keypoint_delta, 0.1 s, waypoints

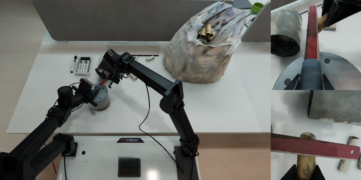R -99 742 520, -24 91 35, 46 -21 86, 22. L -204 747 438, 55 42 73, 79 4 -61, 26. Camera 879, 1 86 51, 100 -1 0

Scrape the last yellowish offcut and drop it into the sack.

R497498502507493521486502483 L502506496484505507526508476
